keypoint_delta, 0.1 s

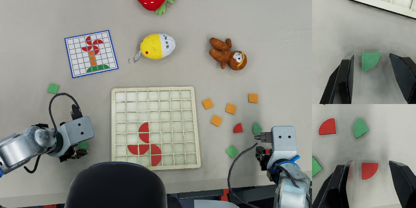R 337 815 198, 7 79 60, 99 -10 1, 46. L -119 827 208, 43 88 21, 37 4 -93, 44. Camera 850, 7 93 35, 100 -7 0

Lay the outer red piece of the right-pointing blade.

R499505498507502499498502497 L500500500498500504502500496
